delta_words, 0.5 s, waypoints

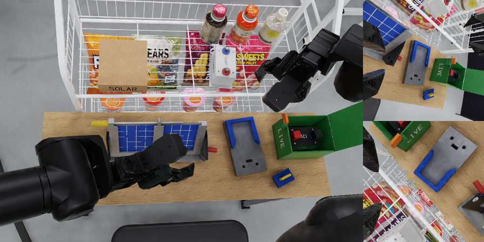R 356 759 366, 2 99 11, -78 -5 63, 64. L 128 776 169, 68 67 30, 41 -1 -91, 32. Camera 854, 13 94 32, 99 -14 0

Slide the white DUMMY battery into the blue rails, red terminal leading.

R left 76 up 14 away 50 tipaway 4 ccw 24 tipright 4 close 1 L right 0 tipaway 0 close 1
